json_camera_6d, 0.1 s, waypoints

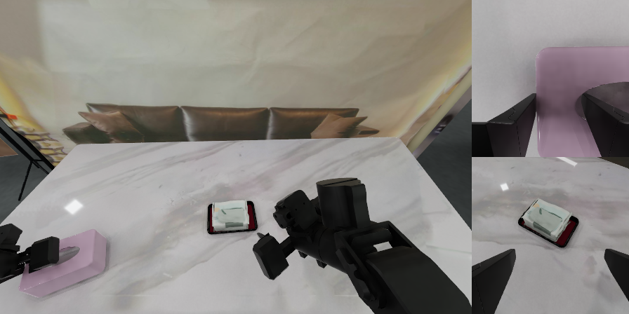R 90 152 431, -41 9 91, 81 -41 41, 85. L -517 279 495, -10 49 86, 92 -27 27, 40. Camera 617, -1 -71 -70
{"right": {"position": [0.090, 0.152, 0.431], "rotation": [-0.409, -0.908, -0.093, 0.815, -0.409, 0.411], "gripper": 0.085}, "left": {"position": [-0.517, 0.279, 0.495], "rotation": [-0.368, -0.825, 0.429, 0.924, -0.274, 0.265], "gripper": 0.040}}

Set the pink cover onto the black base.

{"right": {"position": [0.090, 0.152, 0.431], "rotation": [-0.409, -0.908, -0.093, 0.813, -0.409, 0.414], "gripper": 0.086}, "left": {"position": [-0.517, 0.256, 0.473], "rotation": [-0.359, -0.830, 0.427, 0.928, -0.266, 0.263], "gripper": 0.032}}
